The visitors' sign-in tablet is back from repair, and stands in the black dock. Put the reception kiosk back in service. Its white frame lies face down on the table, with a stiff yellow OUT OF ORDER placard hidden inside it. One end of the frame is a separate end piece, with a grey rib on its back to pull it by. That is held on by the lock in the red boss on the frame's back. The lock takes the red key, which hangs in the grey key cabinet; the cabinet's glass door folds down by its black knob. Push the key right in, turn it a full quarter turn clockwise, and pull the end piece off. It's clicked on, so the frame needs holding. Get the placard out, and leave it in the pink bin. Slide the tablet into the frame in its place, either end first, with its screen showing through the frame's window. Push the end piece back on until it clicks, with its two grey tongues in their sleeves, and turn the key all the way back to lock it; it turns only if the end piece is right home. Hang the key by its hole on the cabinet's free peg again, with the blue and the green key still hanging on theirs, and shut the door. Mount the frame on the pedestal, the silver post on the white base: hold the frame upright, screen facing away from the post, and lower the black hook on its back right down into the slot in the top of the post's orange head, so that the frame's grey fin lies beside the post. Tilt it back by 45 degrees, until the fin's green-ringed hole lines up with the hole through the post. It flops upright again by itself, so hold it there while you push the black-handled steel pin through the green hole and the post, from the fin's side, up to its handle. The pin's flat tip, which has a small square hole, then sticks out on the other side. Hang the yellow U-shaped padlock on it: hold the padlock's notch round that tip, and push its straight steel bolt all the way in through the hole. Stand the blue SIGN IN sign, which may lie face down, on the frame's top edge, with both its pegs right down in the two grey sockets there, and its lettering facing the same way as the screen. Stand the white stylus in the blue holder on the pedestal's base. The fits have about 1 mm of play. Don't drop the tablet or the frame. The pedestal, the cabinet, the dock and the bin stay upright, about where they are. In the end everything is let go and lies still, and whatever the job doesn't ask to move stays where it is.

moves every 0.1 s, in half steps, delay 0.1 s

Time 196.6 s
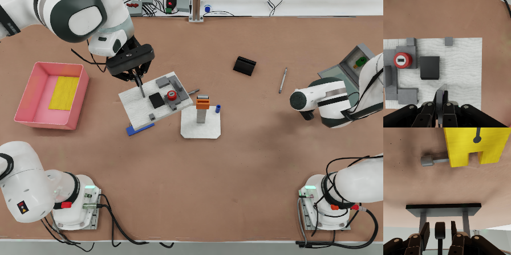C569 R665740383573558536456500590036e634596309 L458662353510598482411500454009e369590278

L498476528508502504492
L500476526508500506492
L500476526508500506492
L500476526508500506492
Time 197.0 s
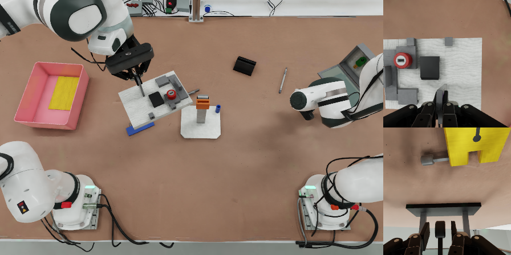C569 R665739383573558536456500590036e634595308 L458662354510598482411500454009e369590278

L502478522506500504492
L502484516
L502494508
hold
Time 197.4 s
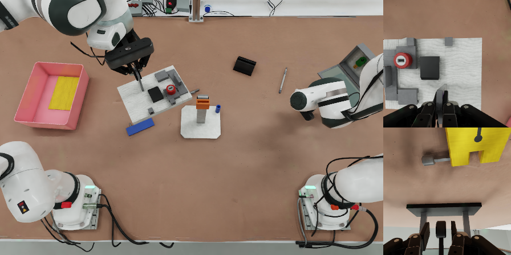C569 R665739383573558536456500590036e634595308 L458659357508598485411501454009e370590279

hold
L500502496
hold
hold
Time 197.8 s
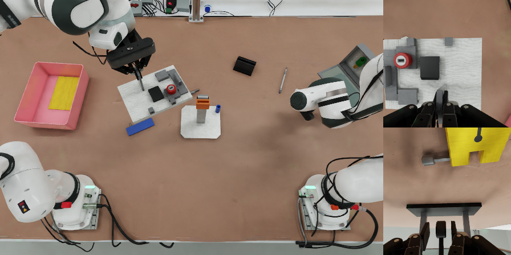C569 R665739383573558536456500590036e634595308 L458660357507599485411500455009e371590279

hold
R500500500500500500464
R500500500500500500464
R500500500500500500465
R500500500500500500480
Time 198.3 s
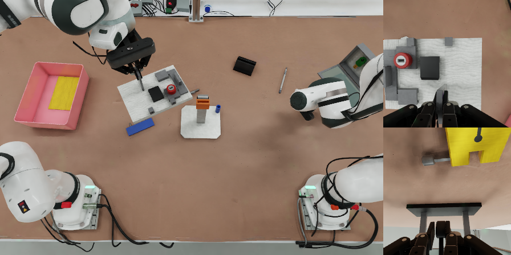C569 R665739383573558536456500590015e634595308 L458660357507599485411500455009e371590279

R500502500500500500485
R500502500500500500485
R500502500500500500485
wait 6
R498490498
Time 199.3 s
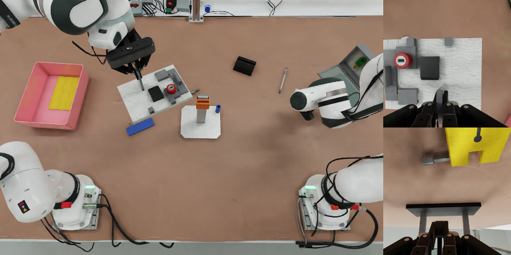C569 R665739383573558536456500590015e634595308 L458659357508599485411500454009e371590279

R494478498 L498504498
R494460496 L498504498
R492444496 L500504498
R494424496
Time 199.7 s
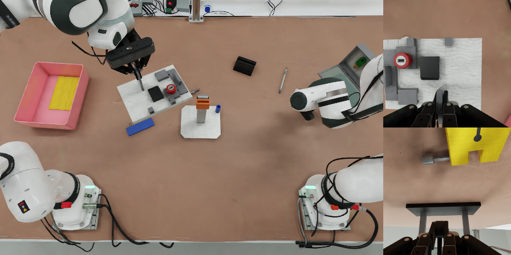C569 R665738383573558536455500590015e634595306 L458659357508599485411500454009e371590279

R496412498
R504402502
R510398506
R520400510
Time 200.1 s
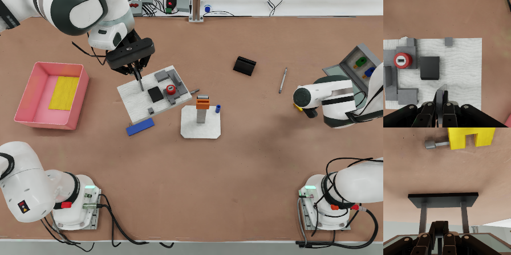C569 R664730382573558537455500589015e635592297 L458659357508599485411500454009e371590279

R526402514
R536408518
R542412522
R548420524
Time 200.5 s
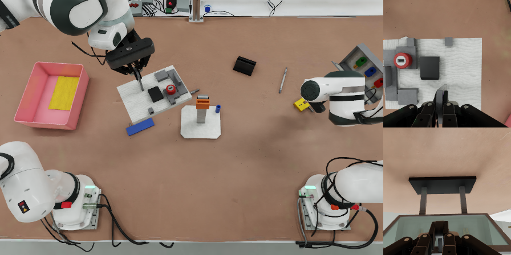C569 R668716384573557538454500589015e638589284 L458659356508599485411500454009e371590279

R552428526
R556436528498506502490
R560444530498506502490
R556456528498506502490
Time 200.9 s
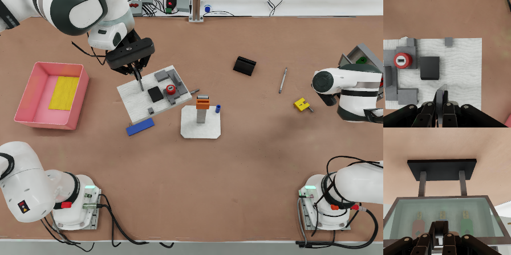C569 R674707388573556538454500589015e640589278 L458659356508599485411500454009e371590279

R548468526498504502490
R542476522
R536482518
R532486518
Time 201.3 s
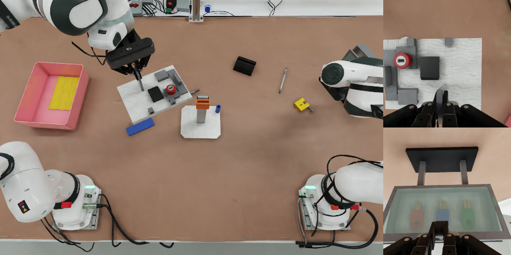C569 R679703390573557537455500589015e641589276 L458659357508599485411500454009e371590279

R532488518
R532488518
R534488518
R530490516
